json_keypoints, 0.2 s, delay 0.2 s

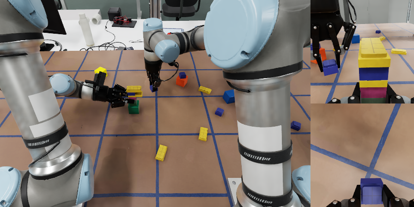R 551 13 70, -1 0 -100, -92 -39 0, 32. L 460 110 81, 1 -97 -26, -100 -1 -1, 32. Camera -138 6 668, 69 0 -72, -1 -100 -1
{"right": {"points": [552.2, 13.0, 190.5, 575.3, 23.1, 70.4, 527.7, 3.2, 70.6]}, "left": {"points": [458.6, 225.9, 112.3, 434.0, 109.8, 80.7, 486.1, 110.3, 81.1]}}

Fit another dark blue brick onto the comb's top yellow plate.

{"right": {"points": [496.1, 76.3, 310.6, 506.2, 76.2, 190.6, 486.2, 75.4, 190.6]}, "left": {"points": [458.5, 225.9, 112.3, 449.9, 109.9, 80.9, 470.1, 110.2, 81.1]}}
